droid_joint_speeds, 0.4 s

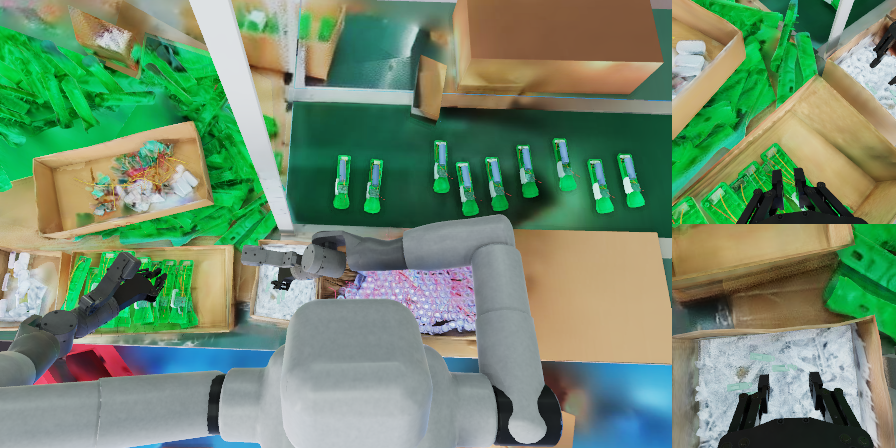R joints 72 4 -109 -91 80 41 -12, 274 191 82, 5 50 -87, 100 -8 1, 38. L joints -8 123 76 -110 -77 -33 -27, 246 447 177, 59 -41 -70, -58 -82 0, 12. Camera 62 32 1210, 29 1 -96, 3 -100 0

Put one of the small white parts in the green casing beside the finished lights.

[-0.07, -0.04, 0.01, 0.08, -0.07, 0.00, 0.03, 0.46, 0.00, 0.00, 0.00, 0.00, 0.00, 0.00, 0.00, 0.84]
